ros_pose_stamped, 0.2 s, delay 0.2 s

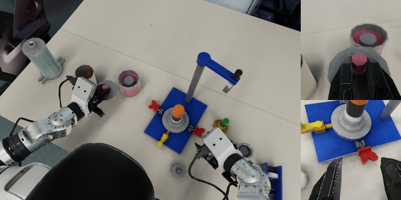R 290 -89 99, 35 67 -66, 93 -33 16, 42. L 278 235 98, 93 -7 -35, -8 -100 0, 15. Camera 92 -37 697, 34 21 -92, 52 -85 0
right_pose: {position: {x: 0.2904, y: -0.0890, z: 0.0986}, orientation: {x: -0.723, y: -0.552, z: -0.376, w: 0.176}}
right_gripper: {position: 0.0420}
left_pose: {position: {x: 0.2777, y: 0.2352, z: 0.0977}, orientation: {x: 0.822, y: -0.032, z: 0.568, w: 0.021}}
left_gripper: {position: 0.0148}

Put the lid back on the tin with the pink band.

right_pose: {position: {x: 0.2767, y: -0.1395, z: 0.0903}, orientation: {x: -0.731, y: -0.627, z: -0.257, w: 0.082}}
right_gripper: {position: 0.0341}
left_pose: {position: {x: 0.2954, y: 0.2294, z: 0.1318}, orientation: {x: 0.817, y: -0.047, z: 0.574, w: 0.032}}
left_gripper: {position: 0.0082}
